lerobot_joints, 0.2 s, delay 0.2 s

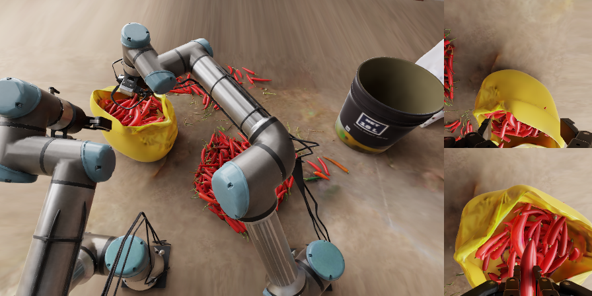R joints 130 -52 43 -101 -86 53, 538 351 346, 21 27 -94, 18 93 31, 17. L joints 84 -131 113 -101 -87 -5, 321 417 422, 48 0 -88, 0 100 0, 87. Camera -157 36 1031, 56 -2 -83, 1 -100 3
{"right_j1.pos": 129.8, "right_j2.pos": -51.9, "right_j3.pos": 43.4, "right_j4.pos": -100.8, "right_j5.pos": -85.7, "right_j6.pos": 53.1, "right_grip.pos": 20, "left_j1.pos": 84.5, "left_j2.pos": -131.3, "left_j3.pos": 113.3, "left_j4.pos": -100.5, "left_j5.pos": -87.2, "left_j6.pos": -5.0, "left_grip.pos": 99}

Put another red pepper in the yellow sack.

{"right_j1.pos": 132.6, "right_j2.pos": -43.2, "right_j3.pos": 39.1, "right_j4.pos": -105.6, "right_j5.pos": -86.8, "right_j6.pos": 55.5, "right_grip.pos": 20, "left_j1.pos": 84.5, "left_j2.pos": -131.3, "left_j3.pos": 113.3, "left_j4.pos": -100.5, "left_j5.pos": -87.2, "left_j6.pos": -5.0, "left_grip.pos": 100}
